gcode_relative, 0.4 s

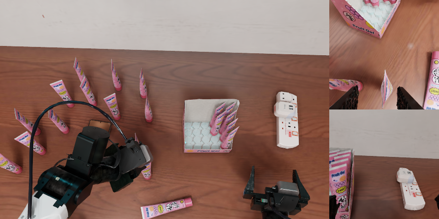R 242 -267 196, 99 -12 -6, -11 -98 15, 96. L 265 74 175, 35 -60 -72, -89 -45 -6, 35. Camera 75 -4 878, 44 2 -90, 4 -100 0

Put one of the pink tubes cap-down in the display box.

T2 G91 G1 X-0.4 Y-6.3 Z-24.7 A1.6 B4.1 C-1.1 S34.3
